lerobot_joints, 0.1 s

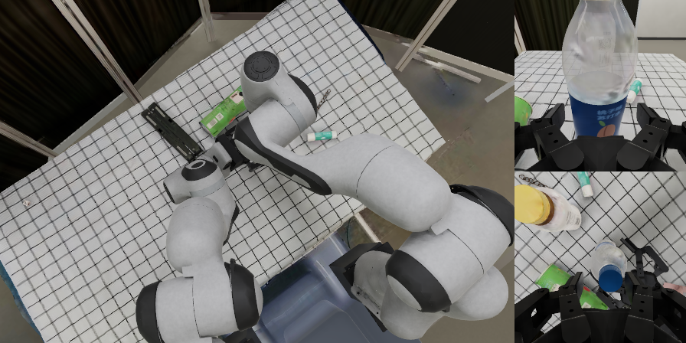R joints 31 2 -24 -124 -1 125 95, 533 -193 238, -1 -2 -100, -73 68 -1, 48. L joints -23 36 -3 -113 -103 122 103, 525 -187 101, 4 -94 -33, -100 -4 1, 82. Camera 246 14 1299, 17 -11 -98, -56 -83 0
{"right_j1.pos": 30.7, "right_j2.pos": 1.6, "right_j3.pos": -24.3, "right_j4.pos": -124.3, "right_j5.pos": -0.7, "right_j6.pos": 125.1, "right_j7.pos": 94.7, "right_grip.pos": 57, "left_j1.pos": -23.0, "left_j2.pos": 36.3, "left_j3.pos": -2.9, "left_j4.pos": -112.9, "left_j5.pos": -103.1, "left_j6.pos": 121.7, "left_j7.pos": 102.8, "left_grip.pos": 97}

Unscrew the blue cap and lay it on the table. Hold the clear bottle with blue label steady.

{"right_j1.pos": 30.5, "right_j2.pos": 0.6, "right_j3.pos": -24.3, "right_j4.pos": -126.0, "right_j5.pos": 0.5, "right_j6.pos": 126.5, "right_j7.pos": 93.3, "right_grip.pos": 9, "left_j1.pos": -23.5, "left_j2.pos": 37.1, "left_j3.pos": -2.9, "left_j4.pos": -111.8, "left_j5.pos": -103.4, "left_j6.pos": 123.1, "left_j7.pos": 103.0, "left_grip.pos": 49}
